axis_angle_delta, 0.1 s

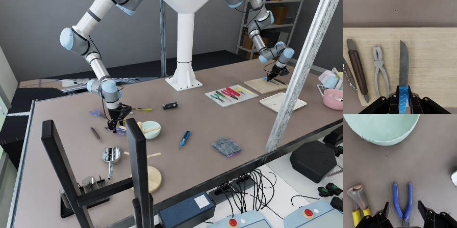R 438 -728 22, 0 0 -100, 69 -73 0, 73. L 375 689 44, -34 2 -94, -8 -100 0, 21. Camera 1445 -870 789, -74 38 -56, 45 89 0

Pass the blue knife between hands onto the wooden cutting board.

right position: 0.0 0.1 -1.0; rotation: -0.69 -0.19 0.70 0.1; gripper: 6.9
left position: 0.0 0.1 -1.0; rotation: 1.00 0.06 -0.02 0.1; gripper: 0.3
